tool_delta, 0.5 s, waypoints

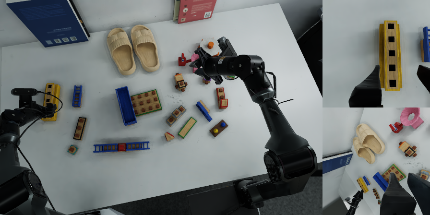R 123 702 361, -50 79 35, 60 61 -53, 27. L -468 858 265, 0 87 50, 100 0 0, 72. Camera 930, 0 96 29, 100 0 0

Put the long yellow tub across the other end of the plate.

R500501500500500500501 L495496504501500498501
